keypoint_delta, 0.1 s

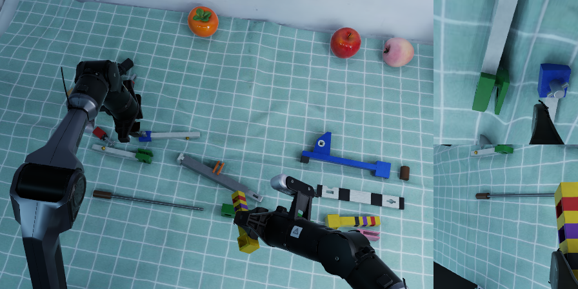R 54 826 226, -61 69 39, 73 68 -6, 18. L -186 953 486, 18 98 1, -1 -1 100, 39. Camera 1022, 0 91 42, 100 0 0

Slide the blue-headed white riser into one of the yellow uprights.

R500500500513512499487487501 L500505501499501501500499492
